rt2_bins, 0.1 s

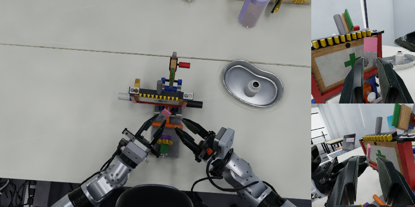R 248 -50 163, 58 79 20, 81 -52 -28, 24. L 265 0 142, 78 -57 26, -55 -82 -16, 17. Camera 68 2 925, 29 1 -96, 5 -100 0

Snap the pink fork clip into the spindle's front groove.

0 128 128 128 128 128 128 179 128 128 128 128 128 128 255
